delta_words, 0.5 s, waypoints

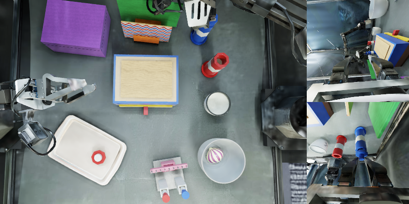R 174 542 285, 49 87 -3, 7 -1 100, 17. L -134 467 75, 100 0 9, -1 100 1, 60. Camera 700, 3 100 8, 100 -3 0

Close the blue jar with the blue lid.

R left 1 down 12 near 2 tipnear 1 tipright 1 close 17 L right 0 tipaway 0 open 1
